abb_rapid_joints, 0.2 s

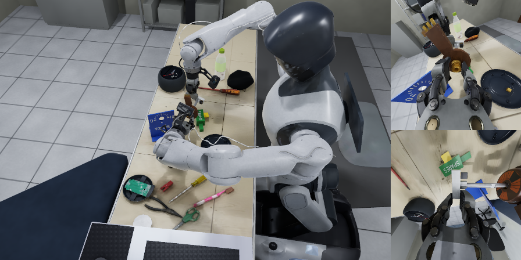R joints 59 -71 -63 -86 -103 -33 -61, 447 -185 172, -5 9 -99, 19 98 8, 17. L joints -19 -68 43 -71 35 -35 57, 444 -49 181, -18 -97 -14, -94 21 -26, 24. Camera 291 835 1122, 9 -64 -76, -99 -15 1
T_ROB_R: MoveAbsJ [58.8,-71.2,-63.0,-85.6,-103.2,-33.2,-61.2], vmax, fine, tool0;
T_ROB_R: g_MoveTo 16.5;
T_ROB_L: MoveAbsJ [-18.9,-68.4,43.1,-70.8,34.9,-34.8,57.1], vmax, fine, tool0;
T_ROB_L: g_MoveTo 23.7;

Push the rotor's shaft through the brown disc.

T_ROB_R: MoveAbsJ [58.5,-71.7,-62.5,-85.3,-102.8,-33.5,-61.2], vmax, fine, tool0;
T_ROB_R: g_MoveTo 0.0;
T_ROB_L: g_MoveTo 0.0;
